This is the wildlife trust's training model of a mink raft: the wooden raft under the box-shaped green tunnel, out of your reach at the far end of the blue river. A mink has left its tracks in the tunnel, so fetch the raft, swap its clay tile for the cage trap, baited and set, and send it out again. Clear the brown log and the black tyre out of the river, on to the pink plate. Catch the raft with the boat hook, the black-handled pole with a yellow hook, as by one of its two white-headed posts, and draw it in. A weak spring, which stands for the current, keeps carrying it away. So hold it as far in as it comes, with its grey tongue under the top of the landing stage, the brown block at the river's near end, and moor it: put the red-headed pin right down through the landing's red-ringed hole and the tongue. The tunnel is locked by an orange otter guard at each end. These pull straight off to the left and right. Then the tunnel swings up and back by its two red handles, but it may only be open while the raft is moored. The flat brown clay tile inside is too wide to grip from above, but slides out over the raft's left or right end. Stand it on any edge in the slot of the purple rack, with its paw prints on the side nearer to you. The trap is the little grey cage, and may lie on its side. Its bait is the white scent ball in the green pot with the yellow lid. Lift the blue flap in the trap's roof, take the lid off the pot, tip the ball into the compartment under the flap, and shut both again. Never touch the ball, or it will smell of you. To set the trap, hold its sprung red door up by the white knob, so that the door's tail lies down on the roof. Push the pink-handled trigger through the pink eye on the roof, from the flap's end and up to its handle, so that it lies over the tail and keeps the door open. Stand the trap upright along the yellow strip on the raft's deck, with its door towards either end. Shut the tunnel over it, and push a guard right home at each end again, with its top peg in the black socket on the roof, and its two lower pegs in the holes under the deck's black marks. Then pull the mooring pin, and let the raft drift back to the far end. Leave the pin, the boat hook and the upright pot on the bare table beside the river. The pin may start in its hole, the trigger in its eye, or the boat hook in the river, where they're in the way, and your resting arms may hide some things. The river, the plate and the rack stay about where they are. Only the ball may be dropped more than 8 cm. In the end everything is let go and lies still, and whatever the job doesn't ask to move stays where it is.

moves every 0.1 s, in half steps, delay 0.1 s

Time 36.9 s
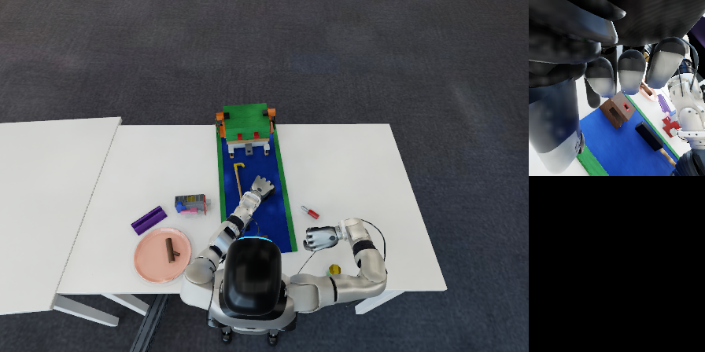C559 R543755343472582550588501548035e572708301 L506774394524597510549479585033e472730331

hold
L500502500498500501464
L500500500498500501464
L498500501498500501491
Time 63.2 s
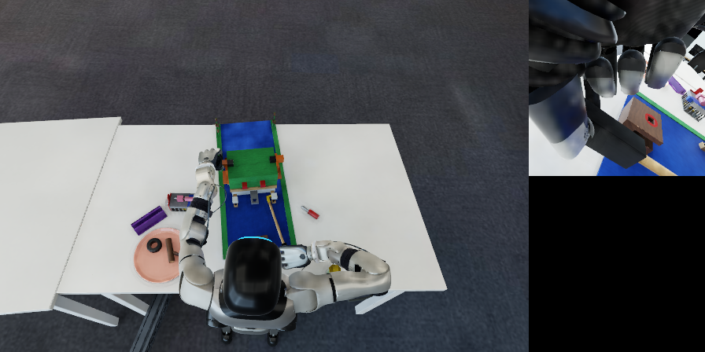C559 R524762329492592539596497527017e572700301 L467743409553581523478486597017e452722336

R463494495
R461492483
R478488471
R492484463
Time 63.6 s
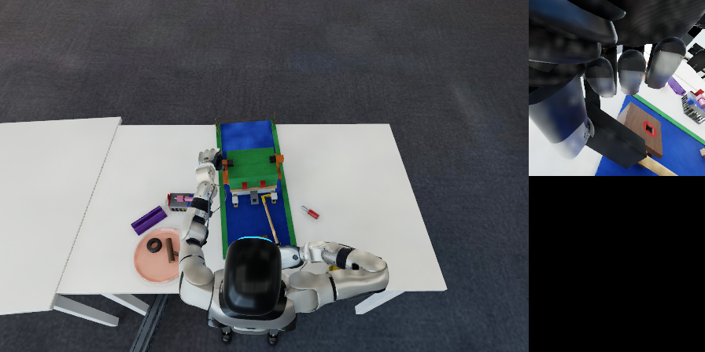C559 R519761327492592539597497525017e572701302 L467743409553581523478486597017e452722336

R498488475
R494492489
R494498500
R496498499
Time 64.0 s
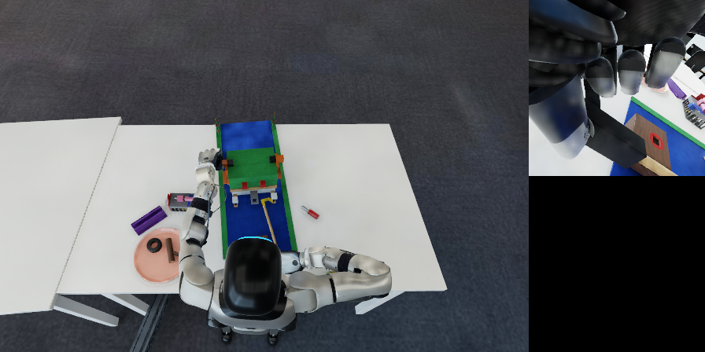C559 R519760323492592539597498525017e573700299 L467743409553581523478486597017e452722336

hold
hold
hold
hold
hold
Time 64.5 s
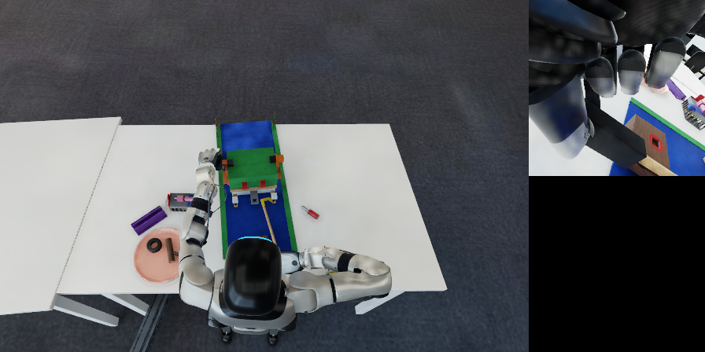C559 R519760323492592539597498525017e573699299 L467743409553581523478486597017e452722336

R502500493
R505498488
R509496474499502498490
R511494463
R541482464502512499490
